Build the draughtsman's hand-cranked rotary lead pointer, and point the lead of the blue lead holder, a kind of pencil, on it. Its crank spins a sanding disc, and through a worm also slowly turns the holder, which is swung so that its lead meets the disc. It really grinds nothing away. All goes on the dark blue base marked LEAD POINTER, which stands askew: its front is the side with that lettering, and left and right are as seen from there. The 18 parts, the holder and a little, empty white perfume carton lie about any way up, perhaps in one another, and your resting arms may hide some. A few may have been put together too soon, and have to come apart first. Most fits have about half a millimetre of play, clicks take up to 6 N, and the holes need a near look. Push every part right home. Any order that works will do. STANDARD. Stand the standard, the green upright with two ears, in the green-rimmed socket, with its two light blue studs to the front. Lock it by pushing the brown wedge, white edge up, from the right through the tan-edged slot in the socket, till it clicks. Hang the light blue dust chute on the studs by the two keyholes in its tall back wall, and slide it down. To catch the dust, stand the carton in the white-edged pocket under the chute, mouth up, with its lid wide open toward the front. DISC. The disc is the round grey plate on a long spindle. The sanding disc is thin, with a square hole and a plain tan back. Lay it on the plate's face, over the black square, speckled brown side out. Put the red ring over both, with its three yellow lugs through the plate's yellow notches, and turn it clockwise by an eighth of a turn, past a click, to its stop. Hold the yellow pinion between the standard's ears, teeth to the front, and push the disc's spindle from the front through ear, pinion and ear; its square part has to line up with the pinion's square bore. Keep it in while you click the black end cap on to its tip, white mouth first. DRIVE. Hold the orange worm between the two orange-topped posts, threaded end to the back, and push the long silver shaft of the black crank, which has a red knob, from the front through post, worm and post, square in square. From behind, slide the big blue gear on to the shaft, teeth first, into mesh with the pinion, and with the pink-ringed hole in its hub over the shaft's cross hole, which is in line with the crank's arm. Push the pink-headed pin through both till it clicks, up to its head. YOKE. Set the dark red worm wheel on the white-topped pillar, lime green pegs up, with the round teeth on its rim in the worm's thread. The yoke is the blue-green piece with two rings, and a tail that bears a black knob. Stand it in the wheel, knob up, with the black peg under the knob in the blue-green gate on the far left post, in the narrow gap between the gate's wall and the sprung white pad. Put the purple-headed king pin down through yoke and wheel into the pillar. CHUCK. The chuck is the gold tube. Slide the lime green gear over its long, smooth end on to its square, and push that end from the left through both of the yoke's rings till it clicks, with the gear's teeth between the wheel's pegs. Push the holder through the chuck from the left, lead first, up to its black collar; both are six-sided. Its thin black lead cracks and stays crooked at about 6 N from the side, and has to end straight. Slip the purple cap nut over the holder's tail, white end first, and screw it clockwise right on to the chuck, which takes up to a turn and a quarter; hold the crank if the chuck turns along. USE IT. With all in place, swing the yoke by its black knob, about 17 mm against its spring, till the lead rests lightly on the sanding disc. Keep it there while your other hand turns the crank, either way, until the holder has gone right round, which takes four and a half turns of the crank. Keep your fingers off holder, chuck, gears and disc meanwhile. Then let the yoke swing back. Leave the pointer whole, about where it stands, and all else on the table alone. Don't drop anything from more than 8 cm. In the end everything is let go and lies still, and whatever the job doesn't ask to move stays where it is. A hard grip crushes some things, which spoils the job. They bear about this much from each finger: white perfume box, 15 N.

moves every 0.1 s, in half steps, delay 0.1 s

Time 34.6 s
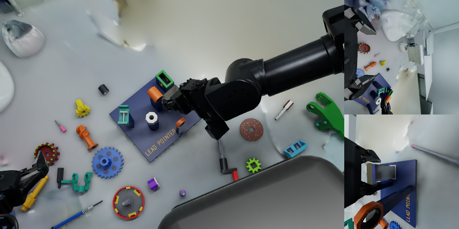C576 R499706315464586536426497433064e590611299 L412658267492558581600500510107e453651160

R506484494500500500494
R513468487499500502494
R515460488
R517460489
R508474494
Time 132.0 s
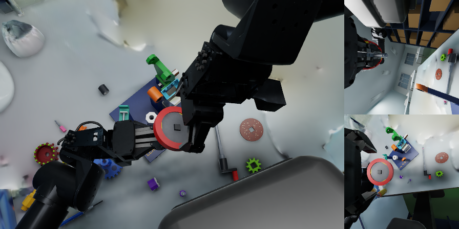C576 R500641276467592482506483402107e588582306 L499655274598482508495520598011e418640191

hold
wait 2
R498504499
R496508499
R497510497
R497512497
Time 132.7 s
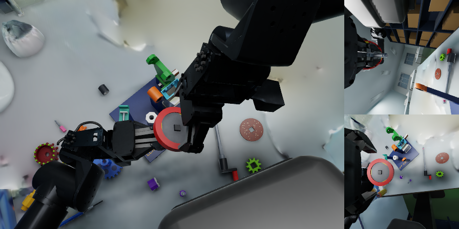C576 R500642276466592482506483402107e587583306 L499655273598482509495519598011e418640191

R499508497
R499508497
R498510499499500502500
R499514497e504498499
R499512496e504494499
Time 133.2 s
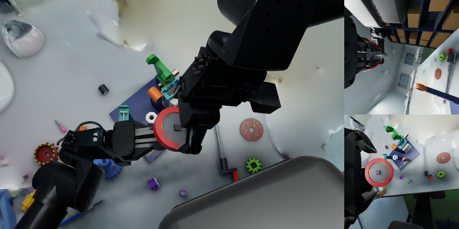C576 R499644275466592481506482402107e587584306 L499655273598482509495519598011e418640191

R499510502
R497510501
R496510499
R497512497
R497512497
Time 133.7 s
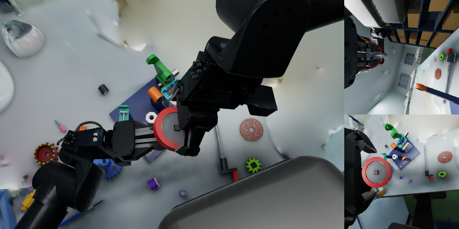C576 R498646275466592482506483402107e587584306 L499655273598482509495519598011e418640191

R499510497
R498510499
R496512499
R496512499
R496512499
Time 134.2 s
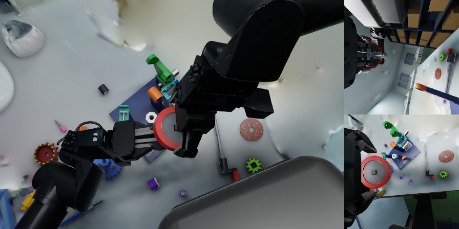C576 R497648275466592482506483402107e586586306 L499655273598482509495519598011e418640191

R496512499
R499510497
R501506498
hold
hold
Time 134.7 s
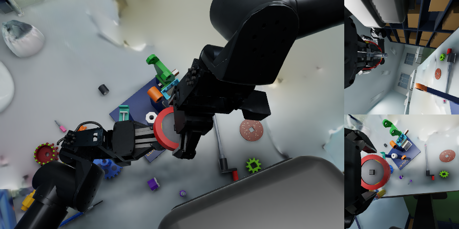C576 R497650275466592482506483402107e585587306 L499655273598482509495519598011e418640191

hold
R500502500500500500464
R500502500500500500464
R500500500500500500472
R500500500500500500476
R500500500500500500476
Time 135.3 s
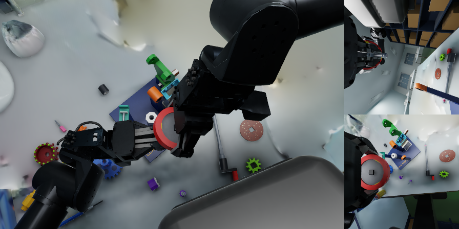C576 R497650275466592482506483402096e585587306 L499655273598482509495519598011e418640191

R500500500500500500476
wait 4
R498500499503488503490
R498500499507478504490
R498500499511470506490
R498500499512466508490
R499500497512466508490
R500500500500500500490
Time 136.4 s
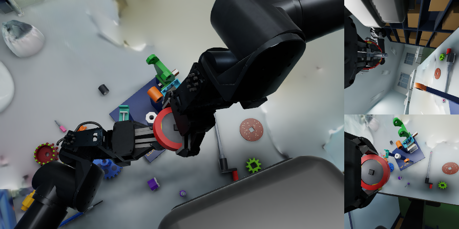C576 R497651274466592481530491405096e584589306 L499655274598482509495520598011e418640191

R500500500500500500490
R499502504502492501490
hold
hold
hold
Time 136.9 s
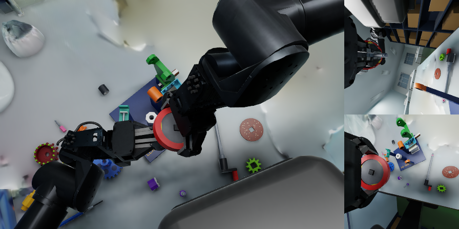C576 R497651274466592480533492406096e584591306 L499655273598482509495520598011e418640191

R500498500505488504490
R500494500508476507490
R503496499510470508490
R503496499512470508490e521462501
R502498501512468508490e521452501
R501498503513468506490
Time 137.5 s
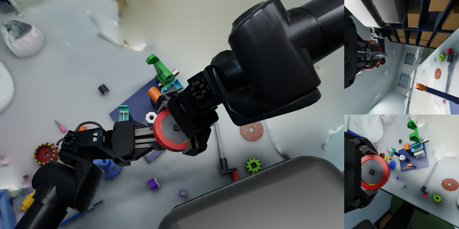C576 R497650274465591479557503418096e587588306 L499655273598482509495519598011e418640191

R502498501513472506490
R502498501511476506490
R502498501507484504490
R501498503503490503490
R503496503
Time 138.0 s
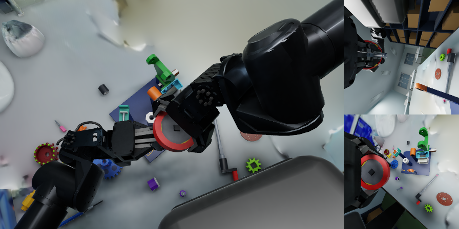C576 R497650274465591479570511430096e590583305 L499655273598482509495519598011e418640191

R503494503
R503490503
R504488506
R502488505
R502488505
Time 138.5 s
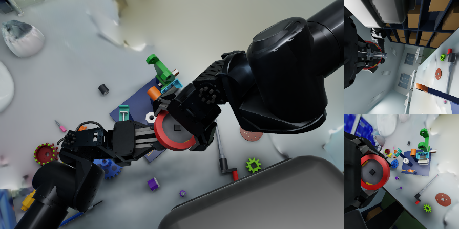C576 R497649274465591479571511431096e591581305 L499654273598482509495519598011e418640191

R505488504
R505488504
R502488505
R504488506
R505488504
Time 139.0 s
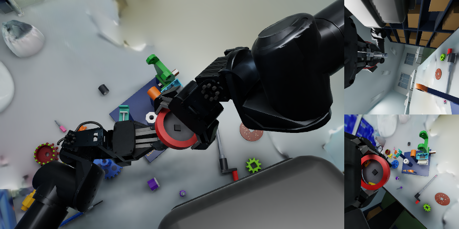C576 R498647275465591479571511431096e592580305 L499654273598482509495519598011e418640191

R504492501
R502494501
R501496503
hold
hold
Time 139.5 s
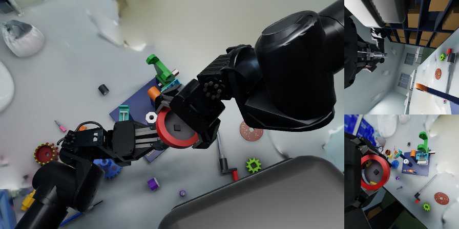C576 R499646275465591479571511431096e594579304 L499655273598482509495519598011e418640191

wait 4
R516494503501504498490
R533490509499508496490
R551502517502514494490
R564514522501518492490
R569522521501520492490
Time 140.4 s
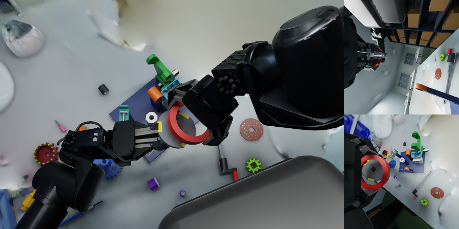C576 R506645277467592481566509426096e599579303 L499655273598482509495519598011e418640191

R544516513500514494490
R545520511500512494490
R557528517501516492490
R569534519499520491490
R543522510500514494490
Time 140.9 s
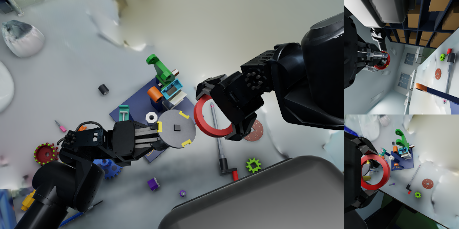C576 R521651282470595487554505416096e612580297 L499655273598482509495519598011e418640191

R543526510500514494490
R553532512500516494490
R566540516499520491490
R544528509498512493490
R542530508500512494490
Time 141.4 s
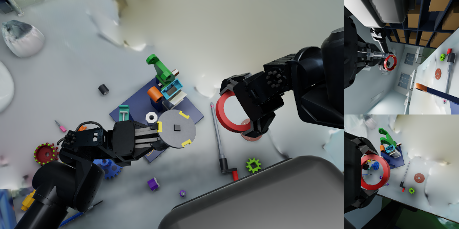C576 R532657286473596490544503410096e620582291 L499655273598482509495519598011e418640191

R553538512501514492490
R563546513499518491490
R542530506498512493490
R540532505498512493490
R551540513500514494490
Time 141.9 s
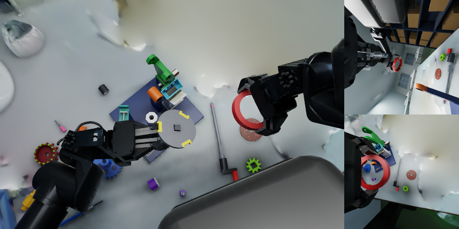C576 R544665290478597494533502406096e628585285 L499655273598482509495519598011e418640191

R561550512499518491490
R541534503498512493490
R538534507498512493490
R549544512500514494490
R557552513498518493490
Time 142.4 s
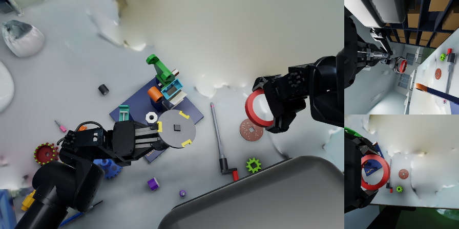C576 R554674293482598497522501402096e632587280 L499655273598482509495519598011e418640191

R539536503498512495490
R538536507500510494490
R545546511500512494490
R556554510498516493490
R539536503498512495490
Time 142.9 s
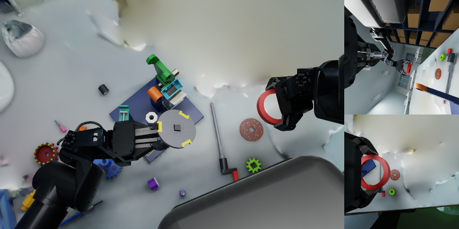C576 R565684296487599499511500401096e635589276 L499655273598482509495519598011e418640191

R537538504498510493490
R542548508500512494490
R550558509498514493490
R534540501498510495490
R535540503500508494490
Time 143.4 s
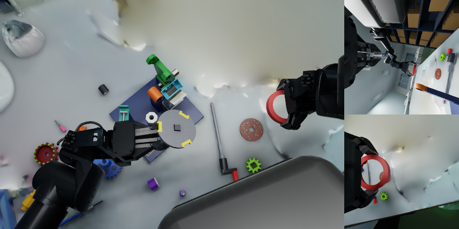C576 R576695299492600500498499400096e636591274 L499655273598482509495519598011e418640191

R538552507500510494490
R548562508498514493490
R530542500498508495490
R526544498498506495490
R527558503499508496490
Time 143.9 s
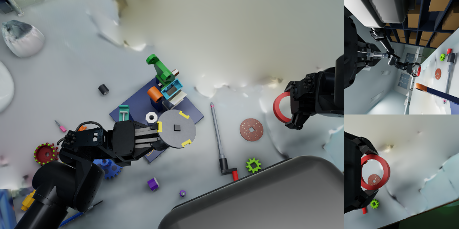C576 R583705302495600501491500400096e635593275 L499655273598482509495519598011e418640191

R533566503499508496490
R522546497497504497490
R511538493
R502540494
R503540492
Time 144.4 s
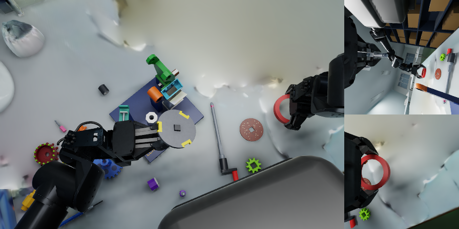C576 R588717304497600501486500401096e632597278 L499655273598482509495519598011e418640191

R503532492
R501526492
R500522494
R500518494
R502516494
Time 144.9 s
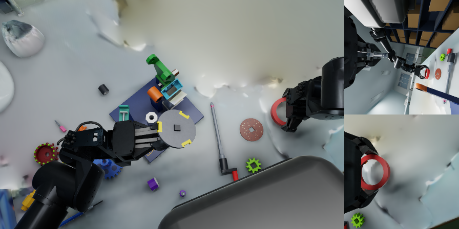C576 R588724303497600500486500401096e629600280 L499655273598482509495519598011e418640191

R500514494
R502514494
R499514496
R499512496
R499508496
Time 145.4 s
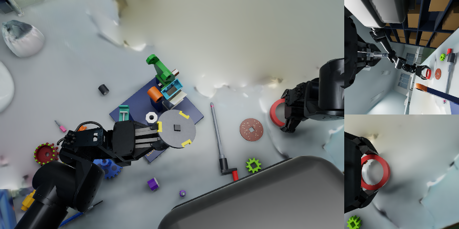C576 R588726303497600500486500401096e628601281 L499655273598482509495519598011e418640191

R500504494
R500502494
R499502496
R501502496
R501502496
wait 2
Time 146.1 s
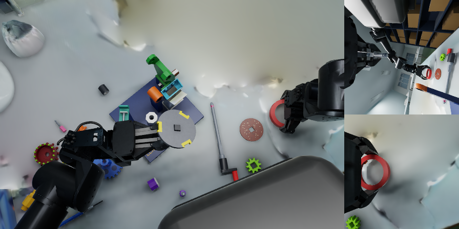C576 R588727303497600500486500401096e628602281 L499655273598482509495519598011e418640191

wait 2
R500502500
R500504500502502501490
R499506502
R500508500
R497506501
R497508501
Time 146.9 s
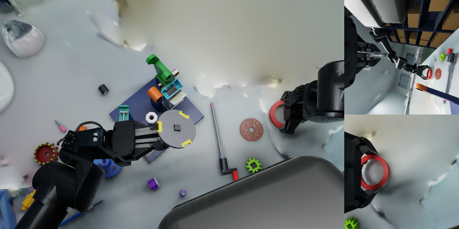C576 R588728303497600501486500401096e627603281 L499655273598482509495519598011e418640191

R497510501
R499506502
R499506502
R497508501
R498506499
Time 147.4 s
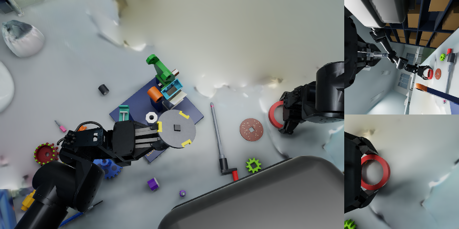C576 R588730303497600501486500401096e627604282 L499655273598482509495519598011e418640191

hold
R500500500
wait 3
R500500500500500500514
R500500500500500500510
R500500500500500500507
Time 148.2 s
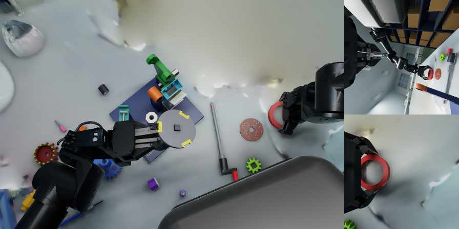C576 R588730303497600501486500401099e626604282 L499655273598482509495519598011e418640191

hold
hold
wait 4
R500482500
R500464500
R502454505
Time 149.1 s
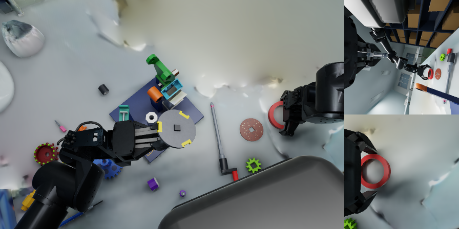C576 R588729302497600500486500401105e627603281 L499655273598482509495519598011e418640191

R502454507
R500472506
R498488506
R501496504
hold
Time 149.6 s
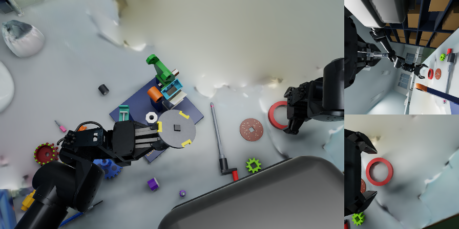C576 R588722303497600501486500401105e629600280 L499655273598482509495519598011e418640191

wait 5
R478498490500492500494
R456498481500484500495
R433496473500478500500
R430494470501476498500
R430494470500476500500
R452496479500484500500
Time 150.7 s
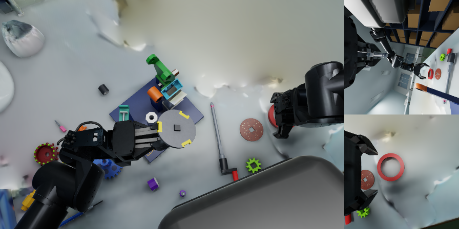C576 R577721298499600501500501400100e625602284 L499655273598482509495519598011e418640191

R462498483500488500500
R463498483498488499500
R462498483498488499500
R468498487500490500500
R474498489500492500500
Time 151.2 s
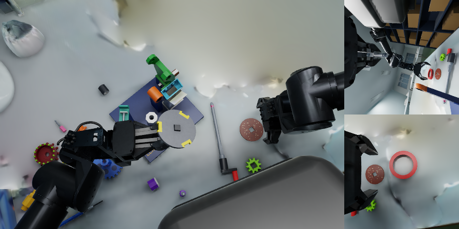C576 R568720294500600500511500401100e620604288 L499655273598482509495519598011e418640191

R480498491500494500500
R482498492500494500500
R485498493
R485500493500496500500
R485500495499496502500
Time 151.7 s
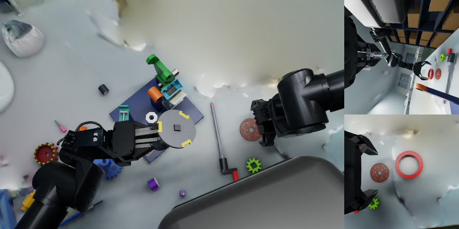C576 R564719292500600501516501401100e617605290 L499655273598482509495519598011e418640191

R485500493499496502500
R489500494
R493500496
R497500497
R497500497
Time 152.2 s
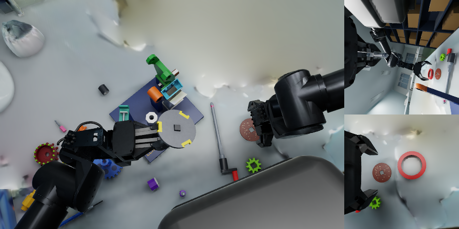C576 R562719291499600501518501402100e615606290 L499655273598482509495519598011e418640191

R497500497
hold
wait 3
R501506498500494500500
R501510498500492500500
R501512498500492500500
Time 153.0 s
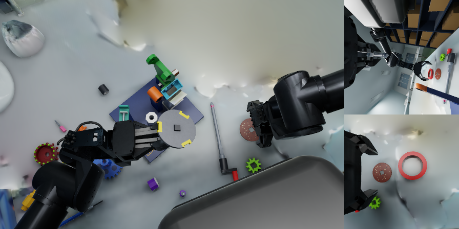C576 R562720291499600501520501402100e615606291 L499655273598482509495519598011e418640191

R501510503500492500500
R501506503500494500500
R501508503500494500500
R499510502500492500500
R502512501501490498500
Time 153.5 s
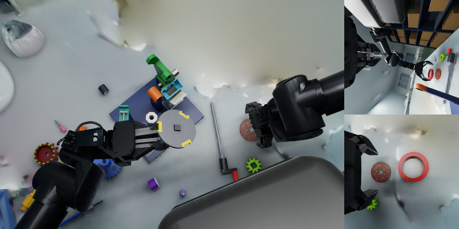C576 R562722291499600501526501404100e614606291 L499655273598482509495519598011e418640191

R500510500500490500500
R500508500500494500500
R501508503
R501510503
R502512501
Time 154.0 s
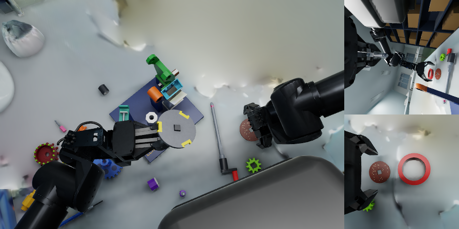C576 R562724291500600501531501405100e612607292 L499655273598482509495519598011e418640191

R502514501
R500514500
R501512498
R501512498
R502512501
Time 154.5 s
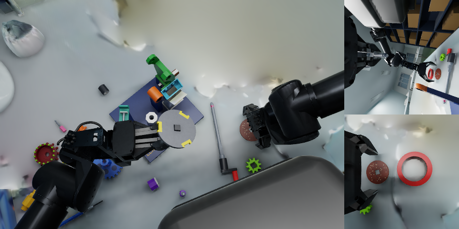C576 R562727291500600501531501405100e611609292 L499655273598482509495519598011e418640191

R501512503
R500512500
R501508498
R501504498
hold
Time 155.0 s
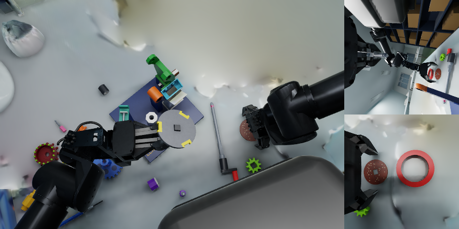C576 R562729291500600501531501405100e610610292 L499655273598482509495519598011e418640191

hold
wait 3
R500500500500500500460
R500500500500500500460
R500500500500500500462
R502498501500500500476
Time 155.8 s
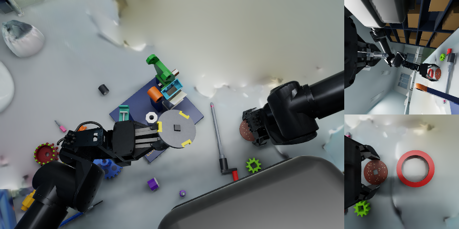C576 R562729291500600501532501405077e611609292 L499655273598482509495519598011e418640191

R502496501500500500476
R502496501500500500476
hold
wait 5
R500478500 L502500505501498496490
R500456500 L505500510504494493490
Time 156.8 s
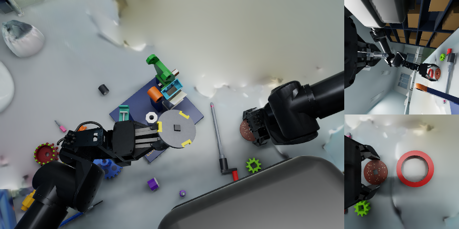C576 R562728291500600501532501405077e611608292 L499655274598482509495519598011e419640191

R487438500499494502490 L510500514506490489490
R478430501499490502490 L511500517506488487490
R473428504501488504490 L511502517505490487490
R484456505503492503490 L507502511503494491490
R484456503501492503490 L505500510503492491490
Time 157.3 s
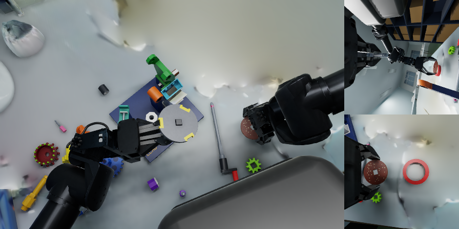C576 R558712290498600500538501408077e614600293 L501655277595472515489515598011e425645192

R480442497499488502490 L507498515506490489490
R472430503501486504490 L511500518506490487490
R482456504503492503490 L507502511503494492490
R482456504503492503490 L503502503
R477442499499488502490
